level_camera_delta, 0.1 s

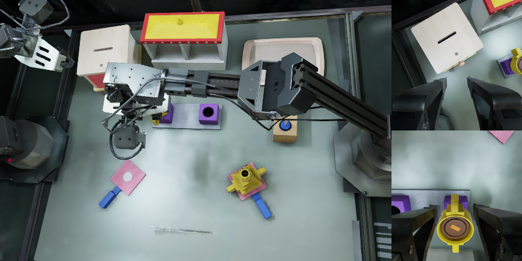R -254 736 320, -1 100 1, -100 -1 9, 40. L -438 623 437, 21 90 38, 87 0 -49, 28. Camera 854, -17 92 35, 98 18 0

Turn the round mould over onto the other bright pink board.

R502516500500500499499 L500500500500500500501
